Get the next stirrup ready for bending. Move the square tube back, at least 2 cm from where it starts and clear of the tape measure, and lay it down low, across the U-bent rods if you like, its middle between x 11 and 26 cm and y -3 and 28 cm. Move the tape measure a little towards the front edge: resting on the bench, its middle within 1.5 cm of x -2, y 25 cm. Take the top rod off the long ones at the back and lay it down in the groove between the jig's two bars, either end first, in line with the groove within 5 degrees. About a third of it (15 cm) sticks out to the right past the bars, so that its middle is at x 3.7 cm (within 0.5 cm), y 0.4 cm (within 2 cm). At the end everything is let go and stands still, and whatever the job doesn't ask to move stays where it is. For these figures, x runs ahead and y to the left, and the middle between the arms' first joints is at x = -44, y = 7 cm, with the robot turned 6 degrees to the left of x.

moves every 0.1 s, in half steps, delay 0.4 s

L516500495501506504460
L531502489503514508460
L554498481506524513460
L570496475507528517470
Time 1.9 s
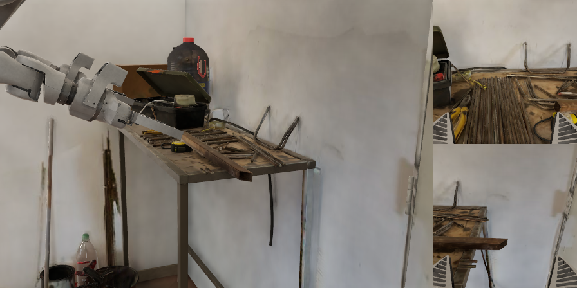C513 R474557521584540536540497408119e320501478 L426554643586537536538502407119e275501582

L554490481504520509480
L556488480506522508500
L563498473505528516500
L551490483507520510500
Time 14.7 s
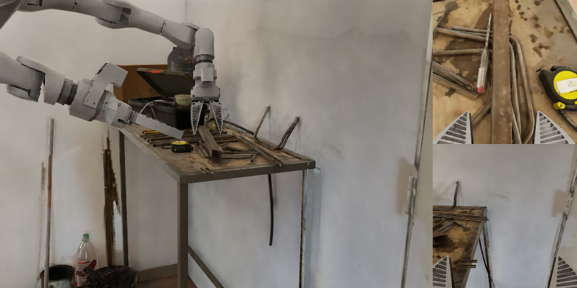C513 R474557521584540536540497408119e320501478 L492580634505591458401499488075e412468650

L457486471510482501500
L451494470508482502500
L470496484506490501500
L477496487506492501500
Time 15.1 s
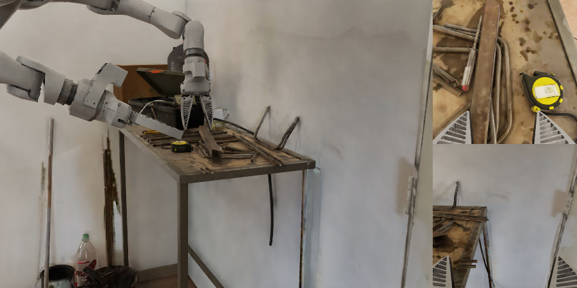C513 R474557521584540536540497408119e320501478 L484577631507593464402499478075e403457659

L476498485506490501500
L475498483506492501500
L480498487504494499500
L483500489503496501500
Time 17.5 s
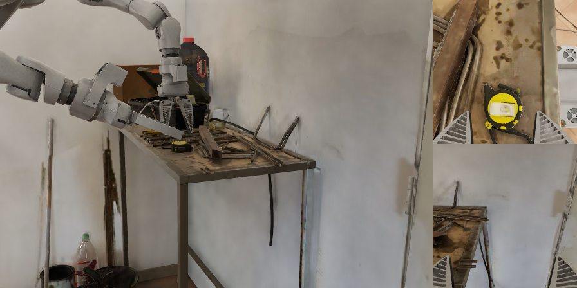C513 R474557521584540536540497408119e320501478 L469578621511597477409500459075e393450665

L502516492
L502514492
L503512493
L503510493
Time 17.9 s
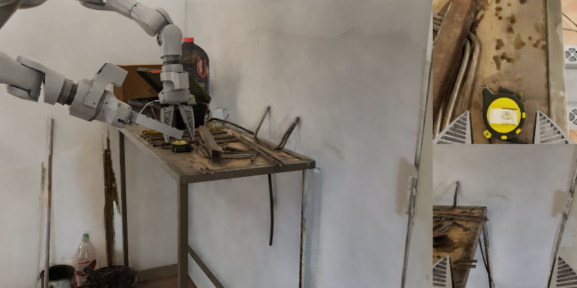C513 R474557521584540536540497408119e320501478 L470584619510597477409500459075e396453664

L503510493
L503510493
L503510493
L501504494
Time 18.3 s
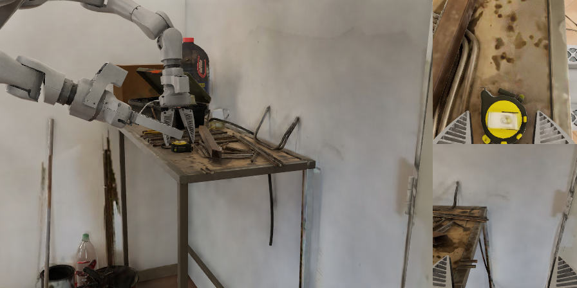C513 R474557521584540536540497408119e320501478 L470587619510597477409500459075e397455663

L502500496
L502500496
L502500496
L502500496
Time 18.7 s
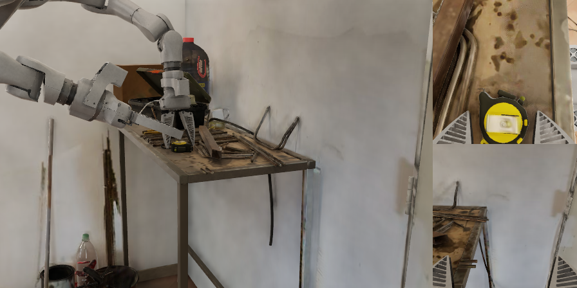C513 R474557521584540536540497408119e320501478 L470589618510597477409500459075e398456663

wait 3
L500500500500500500473
L500500500500500500473
L500500500500500500489
L500500500500500500490
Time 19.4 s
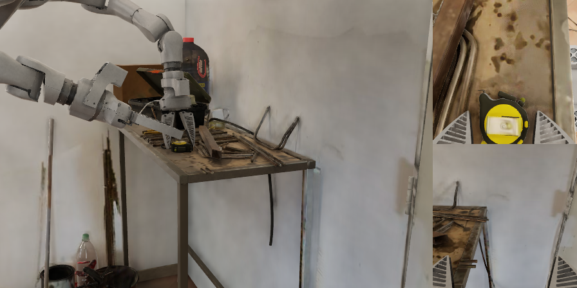C513 R474557521584540536540497408119e320501478 L471589618510597477409500459075e398456663

L500500500500500500490
L500500500500500500490
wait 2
L500492500
L500484500
L488476500500506500490
L478474503500510500490
L466482506500518500490
L461490506500522500490
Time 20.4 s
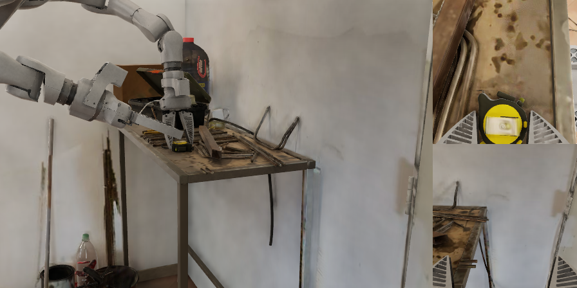C513 R474557521584540536540497408119e320501478 L471589618510597477409500459060e398456663

L473494503500516500490
L481496503501514497490
L477498505501514497490
L476498504500512500490
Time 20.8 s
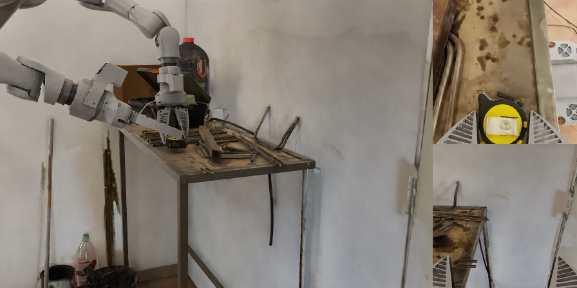C513 R474557521584540536540497408119e320501478 L465586618507597475405499468060e395453664

L482496502500510500490
L488498503500508500490
L492502503
L495506503
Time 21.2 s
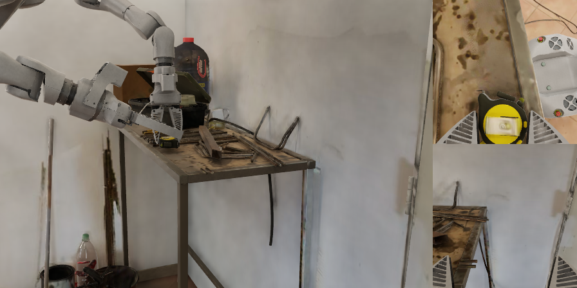C513 R474557521584540536540497408119e320501478 L460586618505597475402500478060e392452666

L495508503
L495510503502502499490
L495512503
L496508501e496514505
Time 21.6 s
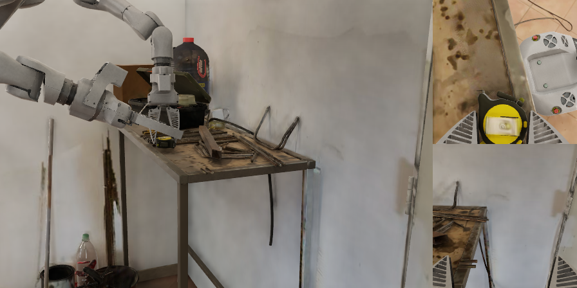C513 R474557521584540536540497408119e320501478 L458586618504597474402499482060e391452667

L498504501e496512505
L494504502
L496502505
L498500504
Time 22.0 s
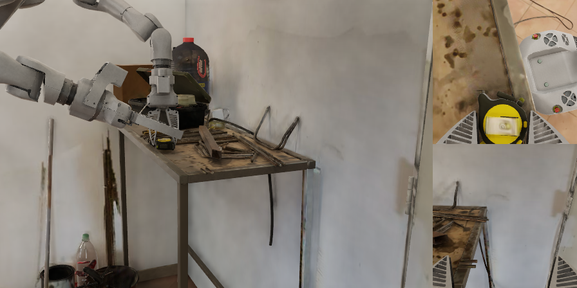C513 R474557521584540536540497408119e320501478 L458587618505597475401500483060e391453667

L498500504
hold
hold
hold
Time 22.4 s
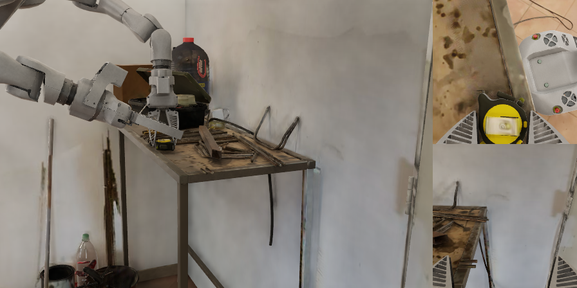C513 R474557521584540536540497408119e320501478 L457588618504597474401500483060e390454667

hold
L500500500500502500514
L500500500500502500514
L502500499500500500510
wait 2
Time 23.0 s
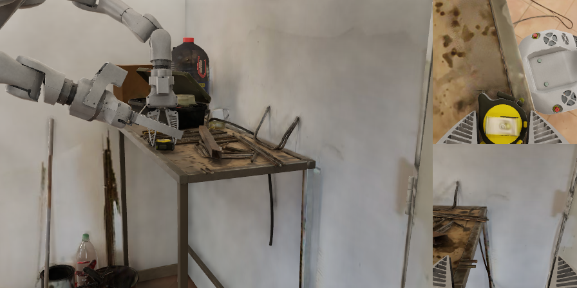C513 R474557521584540536540497408119e320501478 L457588618504597475401500483060e390454667

hold
hold
L499488503
L499476506
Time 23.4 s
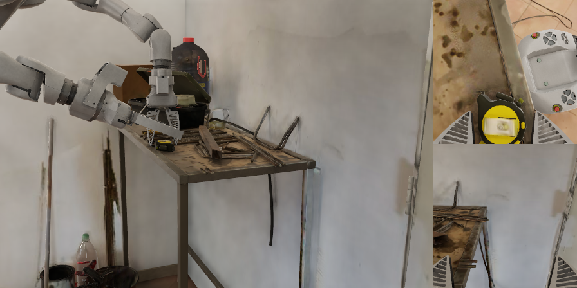C513 R474557521584540536540497408119e320501478 L457588618504597475401500484071e390454667

L504452509
L508436512
L515438509
L518446505
L512470504
L506490501e495504503
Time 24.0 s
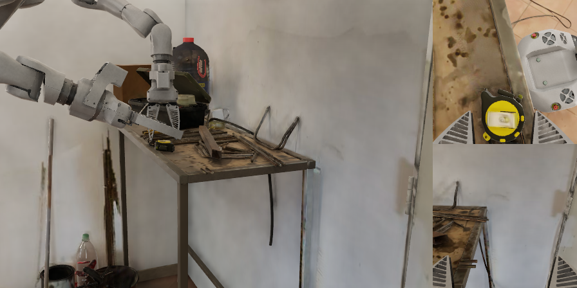C513 R474557521584540536540497408119e320501478 L457583619504597475401500484071e389452668

Le496508505
L494504502
L494502502
L496502501
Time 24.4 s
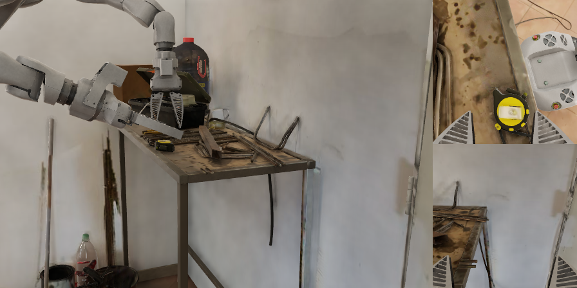C513 R474557521584540536540497408119e320501478 L460573621505597475401500484071e387447667

hold
hold
hold
L523498502503500498460
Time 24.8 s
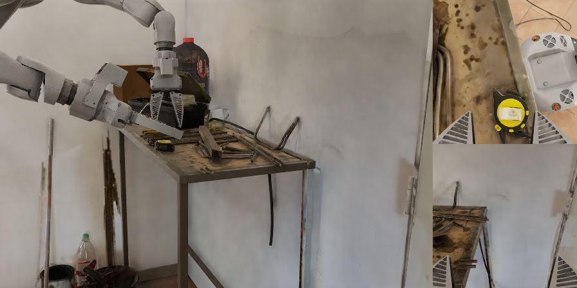C513 R474557521584540536540497408119e320501478 L460573621504597475401500483071e387448668

L547494502506498494460
L565494500509498492462
L571496499509496492486
L573496498509496492495
L543498496505498497500
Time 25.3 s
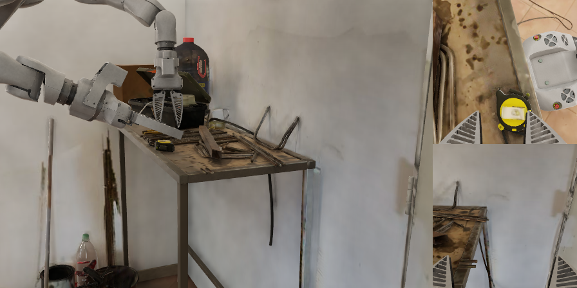C513 R474557521584540536540497408119e320501478 L463573621505597476401501483040e388448667

L544500495505498497500e528512484
L563500497507496493500e536516479
L568506498509496492500
L544504497507498496500
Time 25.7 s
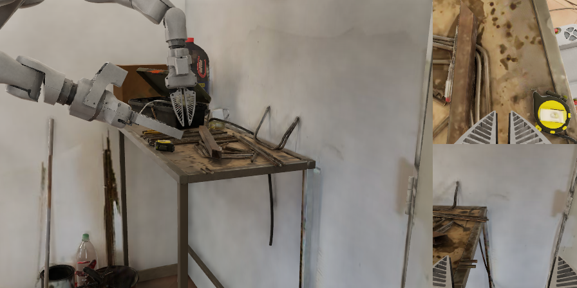C513 R474557521584540536540497408119e320501478 L476571622512598483402508481013e396448662

L548502497507500496500
L565504500509498492500
L574506496511496491500
L546504496506498494500
